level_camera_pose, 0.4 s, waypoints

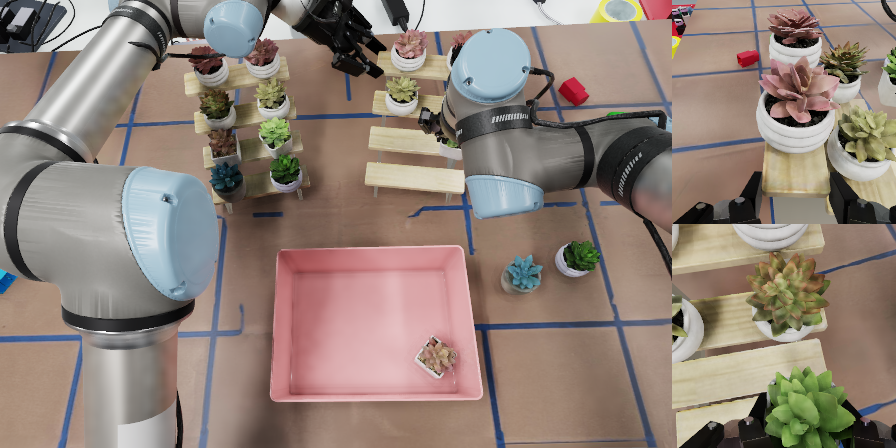R 183 642 448, 11 93 36, 95 0 -31, 50. L 54 624 614, 76 64 -11, -14 0 -99, 51. Camera 802, -4 91 41, 100 4 0
R546661362511593536595500469050 L514656404576564489486500401051

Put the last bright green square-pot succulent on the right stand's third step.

R522661361505593537599500486011 L514656404576564489486500401011
